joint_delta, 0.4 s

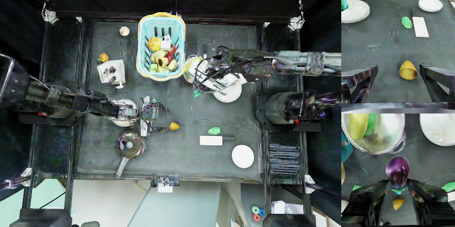R joints -14 4 23 5 59 103, 61 -109 120, -5 11 -99, -49 -87 -7, 27. L joints -10 13 47 -11 -32 2, -58 21 79, -6 -86 -50, -100 3 8, 61. Camera -101 7 717, 10 -1 -99, 3 -100 1

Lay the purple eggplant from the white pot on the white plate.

R595454565509494435473
